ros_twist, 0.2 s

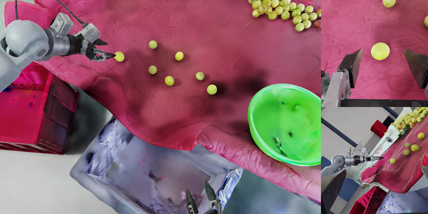R 296 -123 467, 74 66 12, 49 -42 -77, 101. L 622 310 409, 56 -36 -75, -55 -84 -1, 58. Camera 238 -53 1166, 31 14 -94, 37 -93 -1

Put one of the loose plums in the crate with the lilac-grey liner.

right_twist: {linear: {x: -0.014, y: 0.026, z: -0.030}, angular: {x: 0.16, y: 0.03, z: 0.03}}
right_gripper: {position: 0.101}
left_twist: {linear: {x: 0.028, y: -0.006, z: -0.029}, angular: {x: 0.06, y: 0.09, z: -0.04}}
left_gripper: {position: 0.056}
